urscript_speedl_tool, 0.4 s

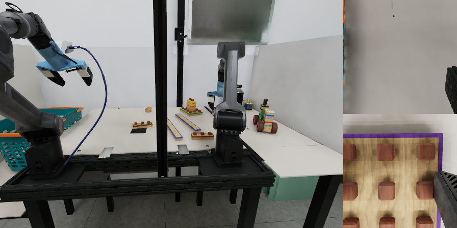R 300 279 981, 9 95 29, 96 0 -28, 77. L -389 87 684, 3 74 67, 100 -3 -2, 95. Camera 318, 0 31 95, 100 0 0

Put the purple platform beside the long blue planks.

speedl(in_tool([-0.080, -0.073, -0.093, 0.11, 0.08, -0.28]), a=5) # right
rq_move(157) # right
speedl(in_tool([0.000, 0.000, 0.000, 0.00, 0.00, 0.00]), a=5) # left
rq_move(0) # left
